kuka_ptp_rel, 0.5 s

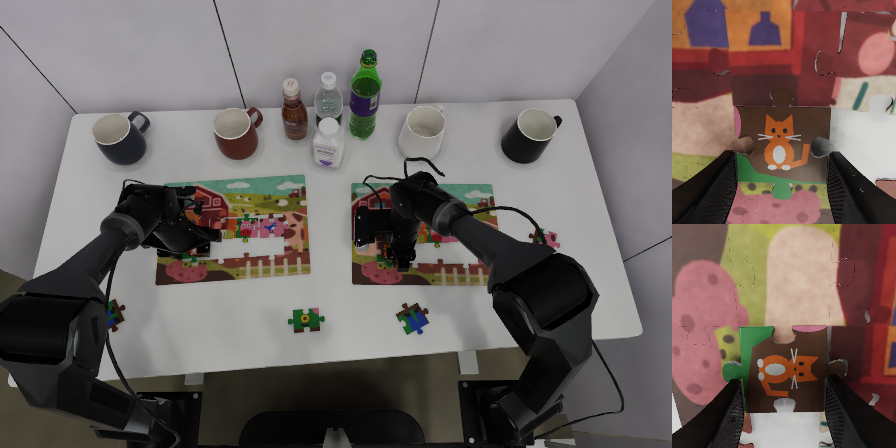R joints 27 111 -72 1 60 -61, 300 -136 18, -8 1 -100, 100 -4 -8, 43. L joints -6 100 -60 0 54 -12, 306 272 18, -2 -1 -100, 6 -100 1, 49. Camera 11 -3 848, 39 -2 -92, -3 -100 1

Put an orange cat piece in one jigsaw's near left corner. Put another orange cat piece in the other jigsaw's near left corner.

R: PTP_REL {A1 0.12, A2 -0.14, A3 0.33, A4 -0.12, A5 -0.41, A6 0.30}
R: GRIP(55.0)
L: GRIP(60.9)
